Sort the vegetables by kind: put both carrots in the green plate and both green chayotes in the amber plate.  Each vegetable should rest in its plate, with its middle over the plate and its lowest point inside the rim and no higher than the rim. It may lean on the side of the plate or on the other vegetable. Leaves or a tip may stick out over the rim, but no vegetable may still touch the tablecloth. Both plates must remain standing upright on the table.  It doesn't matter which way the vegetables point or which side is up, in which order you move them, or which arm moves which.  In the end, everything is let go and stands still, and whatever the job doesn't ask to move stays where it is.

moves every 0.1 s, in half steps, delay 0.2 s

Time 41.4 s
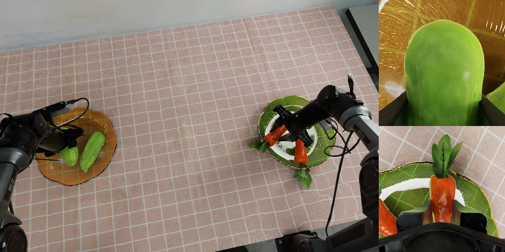C571 R575687307472596492437487576029 L414681295495599509591501541037

R508494500 L495518497
R508494500 L495518497
R510494502 L496516497
R508494502 L496518497
R508494500 L498518498
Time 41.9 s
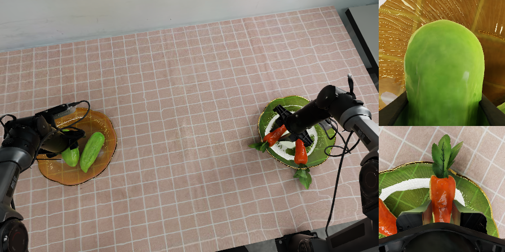C571 R575687307472596493437487576029 L413686295495599509591501541037

R508494500 L498512498
R508494500 L498506498
R508494500
R508494500
R506496499 L499500496
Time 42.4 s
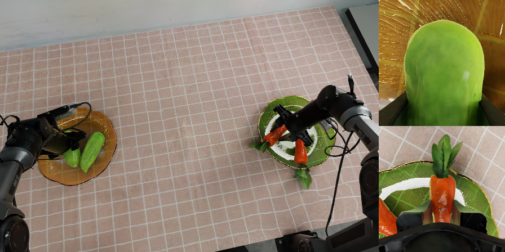C571 R575687307472596493437487576029 L413688295495599509591501541037

R502496498
R500496498
R500496498
R500496498
R500496498
R500496500
hold
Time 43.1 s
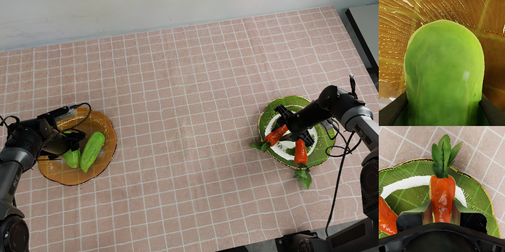C571 R576687307472596493437487577029 L412689294495600508591501541037

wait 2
R500496500500502500532 L500498500500498500529
R500496500500502500532 L500498502500498500529
R500492500500502500526 L500492502500500500524
R500488500500502500506 L500486500500500500505
R503470496 L500472500
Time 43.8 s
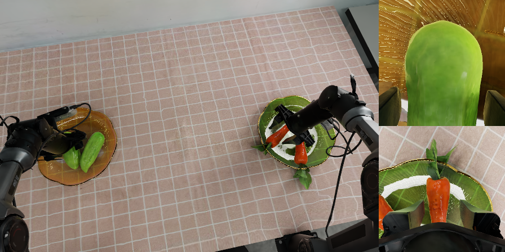C571 R576686307473596494437487576057 L412689294495600508591501541062

R504456493 L500456498
R503438482500502500500 L502440492
R505426476502502500500 L505428487
R503428472510504502540 L506426479500500500535
R502436470514504503540 L507428473500500500535
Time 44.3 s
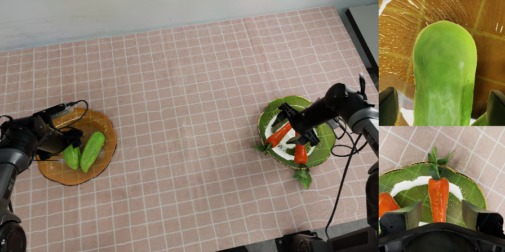C571 R577679306473596496437486576060 L412682294495599510591501542064

R498452469514504503526 L508438471498500500521
R496464471512502502506 L506450471
R494474476509502504500 L505464473
R495478483507500504500 L505470474
R495482485505500503500 L507478477
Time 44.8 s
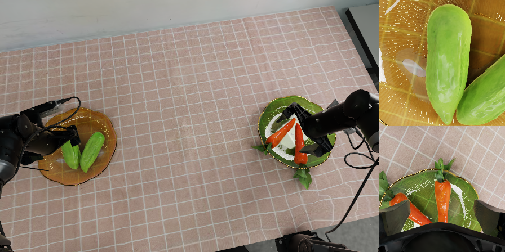C571 R578667300474596505438479576100 L414670290495599511591500542099

R494486487 L507482475
R494488487 L505486476
R494488487501500504500 L504488478
R495488485 L504490478
R493490484 L504492478
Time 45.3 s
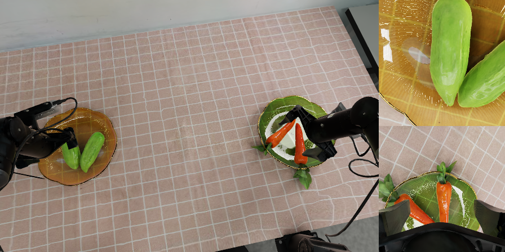C571 R578664298474596510438476575100 L414665287495599511591500542099

R493494486 L506492479
R492496490 L506492479
R493498493 L503494482
R493498493 L503496486
R493498495 L502500488
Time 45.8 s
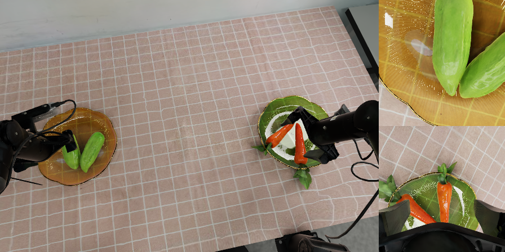C571 R578663296474596511439474575100 L415663285495599511591500542099

R493498495 L502500490
R493500495 L502500490
R493500495 L502500492
R493498495 L502500492
R493498495 L502500492
R493500495 L502500492
R493500495 L502500492
R493498495 L502500492
R493498495 L501500496
R493498495
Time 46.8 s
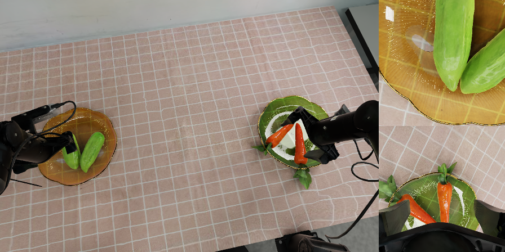C571 R578663296474596511439474575100 L415663284495599510591500542099

R493500495
R493500495
R495500495
R495500495
R495500495
R495500497
R495500497
R495500497
R495500497
R495498497
R496500497
hold
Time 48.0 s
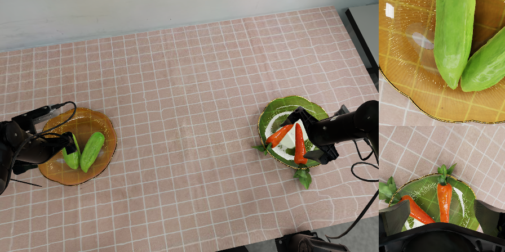C571 R578663296473596511439474575100 L415663283495599509591500542099

hold
hold
hold
hold
hold
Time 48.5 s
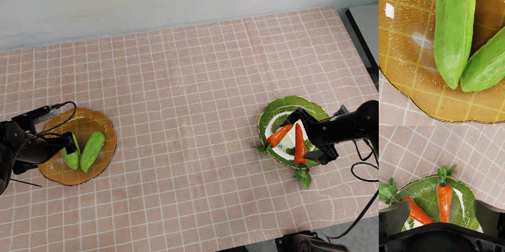C571 R578663296472596510439474575100 L415663283495599509591500542099

hold
hold
hold
hold
hold
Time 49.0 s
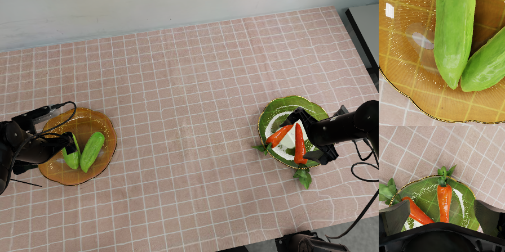C571 R577662296472595510439474575100 L415663283495599509591500542099

hold
hold
hold
hold
hold
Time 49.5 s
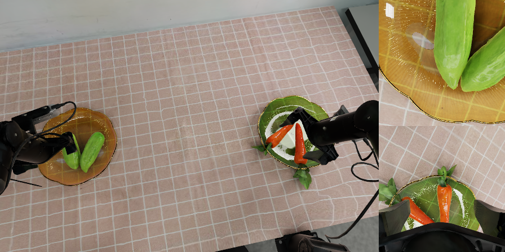C571 R577662296472595510439474575100 L415663283495599509591500542099

done
